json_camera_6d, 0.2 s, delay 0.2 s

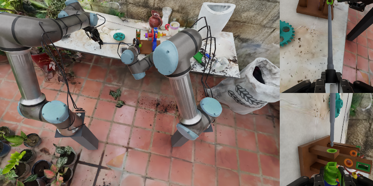R -11 -353 1178, 21 -48 85, 4 -87 -50, 30. L -297 -384 1188, 44 62 65, 4 71 -70, 23. Camera 944, 2 -50 -87
{"right": {"position": [-0.011, -0.353, 1.178], "rotation": [-0.977, -0.140, 0.160, 0.042, -0.865, -0.499], "gripper": 0.030}, "left": {"position": [-0.297, -0.384, 1.188], "rotation": [0.899, -0.333, -0.284, 0.041, 0.711, -0.702], "gripper": 0.023}}

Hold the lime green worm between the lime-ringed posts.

{"right": {"position": [-0.014, -0.358, 1.186], "rotation": [-0.977, -0.136, 0.167, 0.037, -0.869, -0.494], "gripper": 0.000}, "left": {"position": [-0.297, -0.384, 1.188], "rotation": [0.899, -0.334, -0.284, 0.041, 0.710, -0.703], "gripper": 0.000}}
